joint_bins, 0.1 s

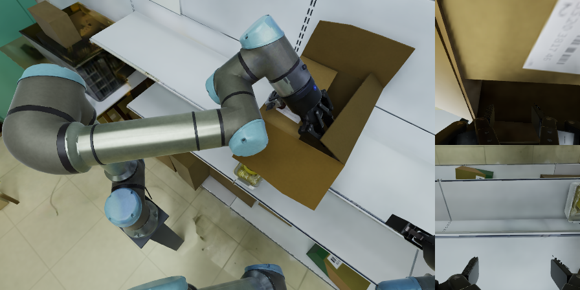R joints 45 -127 110 -96 -70 -40, 376 -366 635, 48 0 -88, 1 100 1, 87. L joints 47 -92 92 -132 -117 28, 459 -99 702, 15 -74 -66, 98 18 2, 51. Camera 51 -58 1172, 39 30 -87, 61 -79 0

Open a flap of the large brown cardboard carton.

128 128 128 128 128 128 254 128 129 125 129 128 130 146
